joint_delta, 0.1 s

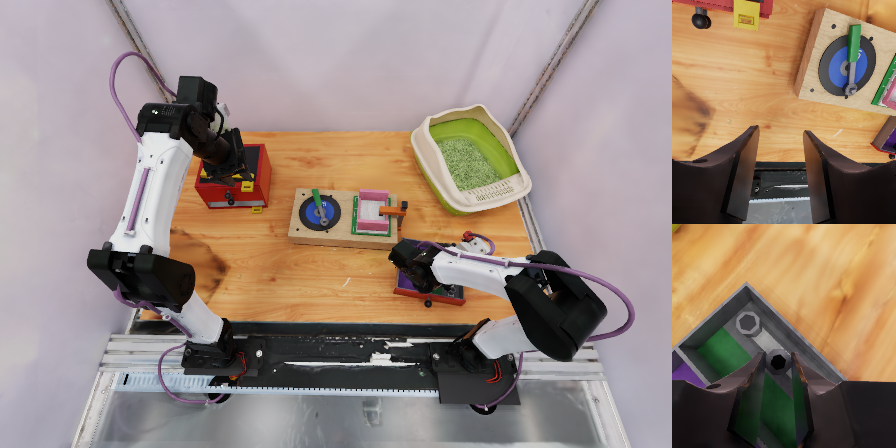R joints 40 84 35 -49 60 100, 220 -288 48, 50 -71 -50, -82 -57 0, 20. L joints -5 96 111 -78 4 -19, 347 254 273, 43 -11 -90, 18 -96 20, 39. Camera -115 11 854, 50 2 -86, 2 -100 -2

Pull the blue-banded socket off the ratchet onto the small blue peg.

R501500487504497504480 L500500500500500500501
